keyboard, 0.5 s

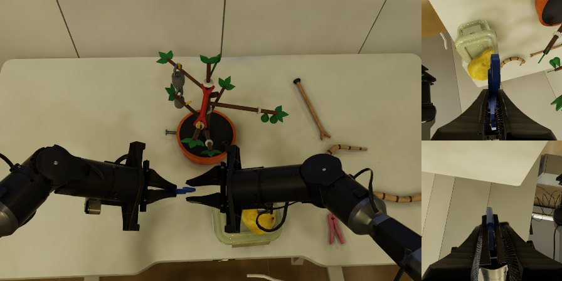R -9 631 263, -89 44 10, -2 18 -98, 23. L -58 643 269, 73 66 16, 2 -25 97, 8. Camera 855, 2 86 50, 100 -3 0

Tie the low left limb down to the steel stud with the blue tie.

R> d1 r1 s1 k1 x23 L> f1 x8
